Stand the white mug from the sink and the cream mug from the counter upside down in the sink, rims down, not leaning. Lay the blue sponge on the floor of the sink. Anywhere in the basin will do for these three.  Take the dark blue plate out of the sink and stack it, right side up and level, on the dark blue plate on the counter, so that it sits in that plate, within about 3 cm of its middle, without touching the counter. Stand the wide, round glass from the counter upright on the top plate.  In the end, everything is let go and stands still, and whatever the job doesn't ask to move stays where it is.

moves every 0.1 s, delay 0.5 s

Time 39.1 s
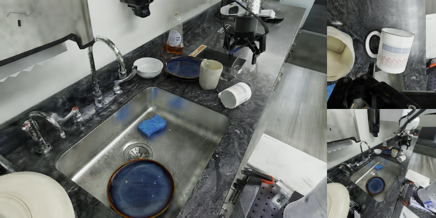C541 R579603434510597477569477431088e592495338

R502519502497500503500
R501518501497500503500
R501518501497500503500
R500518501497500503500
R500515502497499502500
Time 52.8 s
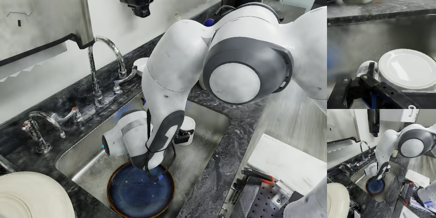C541 R532657408581523554555500417088e534542336

R495478494
R491466492
R490457491
R500449489501502504500
R509446488501504507500
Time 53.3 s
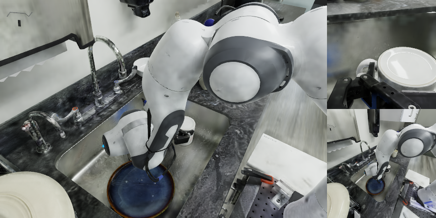C541 R532658408581524553555500417088e534542337

R521439486501507513500
R530434484501510519500
R536432483501513523500
R540432482500514526500
R541432481500515526500
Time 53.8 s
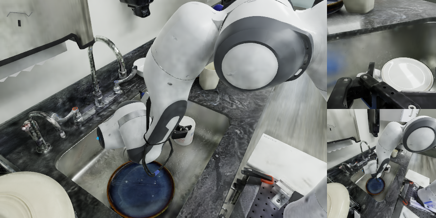C541 R529648406580527554555504417088e538533335

R540434480500516526500
R538436479500516526500
R536438479500517525500
R535440481499518524500
R534442483499518524500
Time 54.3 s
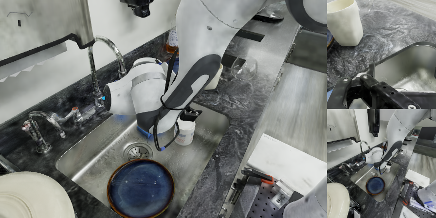C541 R537624404578543546542518411088e556510331

R533451495498519522489
R532459506497520521489
R529475519496520518478
R524488529495518516486
R516497534495515513487
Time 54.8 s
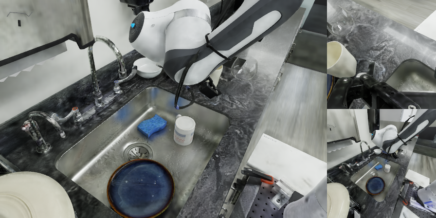C541 R549600399570564532515530406088e585492321

R510501539494514512480
R507502543494513511484
R505502546493513510486
R500506550493515510484
R494509553492516510488
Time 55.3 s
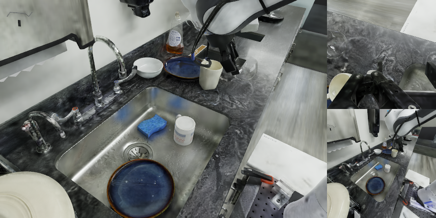C541 R563587404558580517483532407065e603489315

R490510548493513508491
R480514547493513507500
R471518545493513507500
R467519543493513507500
R464521543492513506500
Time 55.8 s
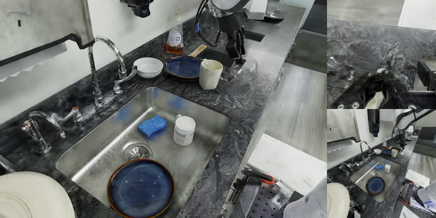C541 R569587417547588504460525412039e601489320

R464522542492513505500
R464521538491513504500
R471515530492510503500
R473513526493508502500
R475510522494507501500
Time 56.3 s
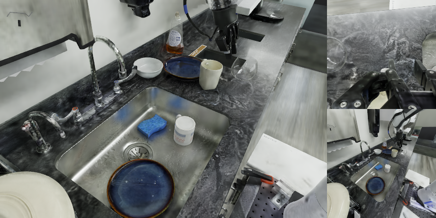C541 R565592431536593491441515421034e590494333

R476508519494507501500
R477507517494506501500
R479507514495506501500
R481506512495505501500
R482505510495504501500
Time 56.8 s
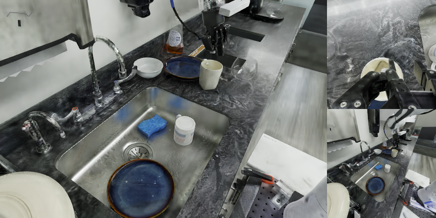C541 R557599441528594481429507430034e579502346

R482505509495503501500
R483505509496503501500
R483505508496503501500
R485504506496502501500
R487502503496501500500
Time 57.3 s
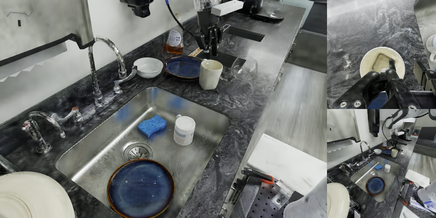C541 R552602446525594476424504436034e575508353

R488501502497500500500
R489501501497500500500
R489501500497500500500
R490501500497500500500
R490501502
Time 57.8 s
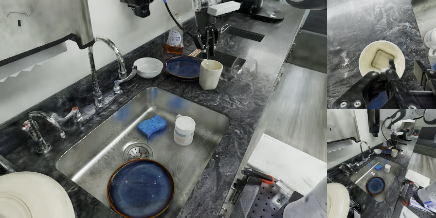C541 R550603448523594474421502438034e574512356

R492500503
R495498503
R498497502
R500497501
R501497500
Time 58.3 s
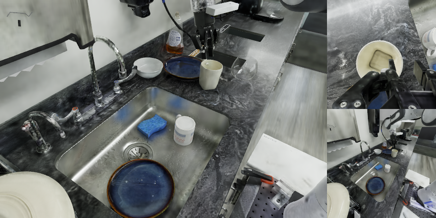C541 R549603448523593472421501439034e573513357

R502499499
R502500499
R502500499
R502500499
R502500498
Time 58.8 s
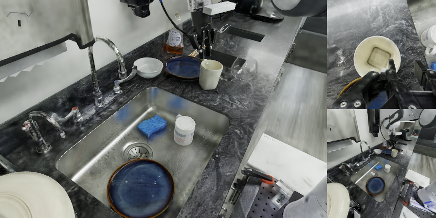C541 R547603449523593471421500439034e572515359

R501500498
R501500498
R500500498
R500500498
R502511495
R505522492
R505528492
R504531493
R501528495
R499526497
R497523498502498502500
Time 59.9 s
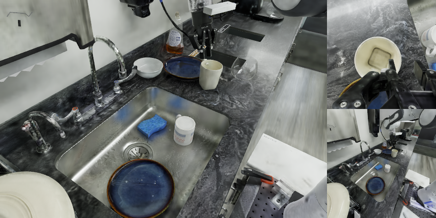C541 R548604449523593471421500439034e572515359

R496522499502499502500
R496516501502499502500
R496511502
R496507504502498501500
R496504504502498501500
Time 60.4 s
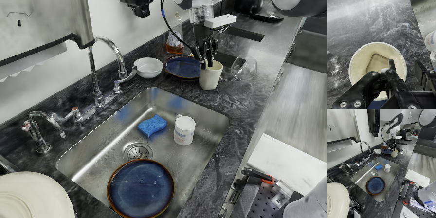C541 R551614446523592469420500440034e572515359

R495504505502498501466
R496504505502498501466
R497504504502498501469
R498503503501499500478
R500502501501499500487
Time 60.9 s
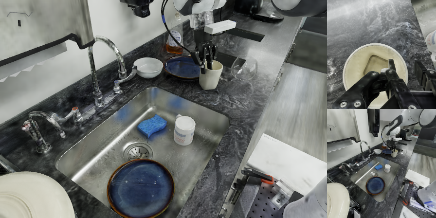C541 R551618445522592469420499440034e572515359

R501501501500500499493
R501501501500500499493
R501501501500500499493
hold
hold
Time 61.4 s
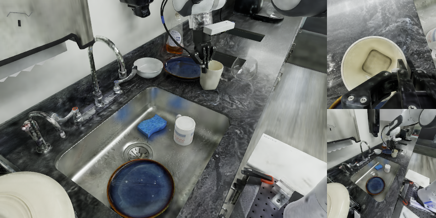C541 R549619446522593471421499439007e572515359

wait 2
R502490500
R502479500501500499493
R512472493506503496493
R521465487510506493493
R531461478515509491493
R537460469518512491493
R531467468515510493493
R532469464515511494493
R535471464517511494493
R530476470515510495493
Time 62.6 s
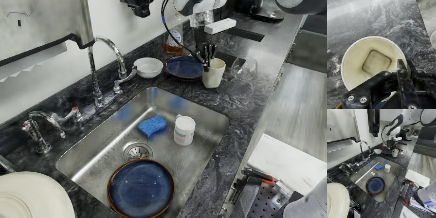C541 R552616446525593475420506440007e573513356

R529476469517510496493
R528475468519512495493
R526476468522513495493
R521478468524513495493
R513481470525513496493
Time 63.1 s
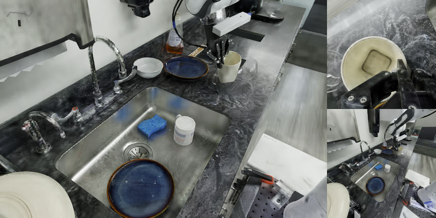C541 R563608439535593489416526452007e580500343

R507485472525513496493
R502487474525512497493
R499489477526512497493
R496492482526512498493
R494495486527511498493
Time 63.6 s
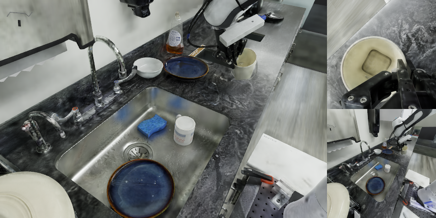C541 R572603431544590505414543472007e591493331

R489501493527511498493
R484507498527511498493
R478514506526510499493
R474520513525509499493
R476520517521508499493
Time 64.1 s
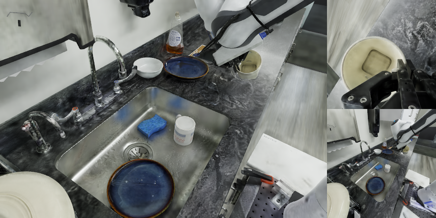C541 R571602424552582524416554498007e598490323

R474521521520507498493
R471520525520507498493
R471518527520506498493
R468520527521506498493
R468520528521506499493
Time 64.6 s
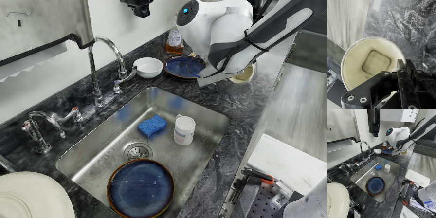C541 R564609422557572540418552524007e592491324

R471517526520506499493
R476515524517505498493
R481512521515504498493
R486507518513504497493
R491499515510503497493
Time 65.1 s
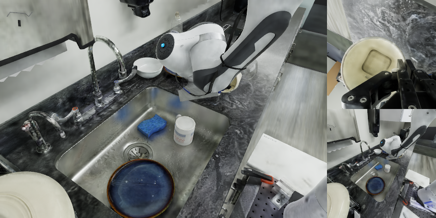C541 R555621427561562550421546539007e576498332

R495496512508502497493
R498493510507502497493
R500493509506502497493
R500493508506501497493
R500494507505501498493
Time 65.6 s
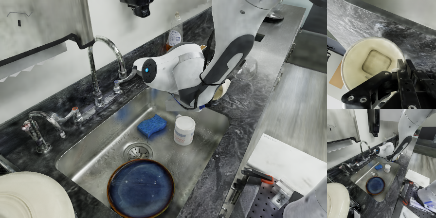C541 R547632432562555555422539549007e563507338

R500496506505501498493
R500499505505502498493
R500498505504502499493
R500498504504502499493
R501497504504502499494
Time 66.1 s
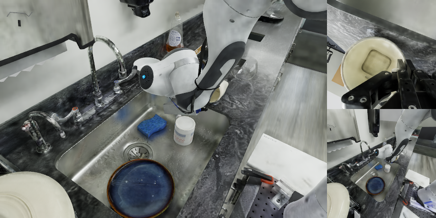C541 R546635433563553556423539550007e560510339

R501496503504502499494
R501496503504502499494
R501495503504502499494
R501496503503501499494
R501496503
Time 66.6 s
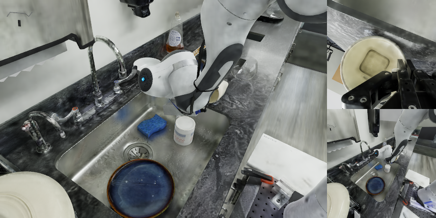C541 R546636434564552557423539550007e559511340

R500496502
R500496502
R500496501
R500496501
R500496501
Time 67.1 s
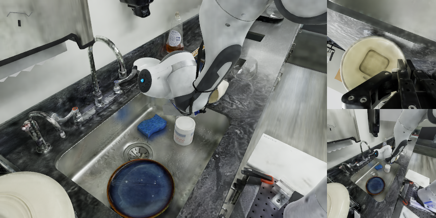C541 R546636434564551557424538552007e558512340

R500496500
R500496500
R500497500
R500497499
R500498499
R500498499
R500498499
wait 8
R501500498
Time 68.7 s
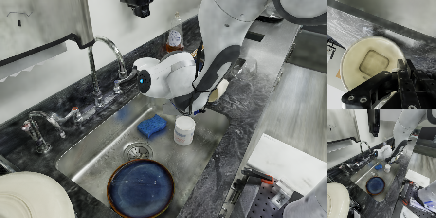C541 R546635435565549558424538553007e558512340

R501500497
R501502497
R501505498
R501504498
R501504499
R500503499500501501526
R500503500500501501526
R500503500500500501524
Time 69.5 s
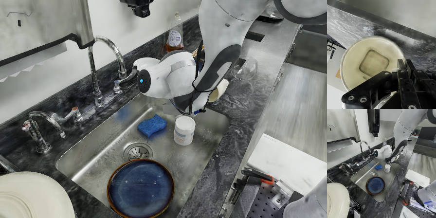C541 R546635435565549558424538552007e558512340

R499505499500500501515
R499506499499500501507
R499506499
R499506499
R499506499
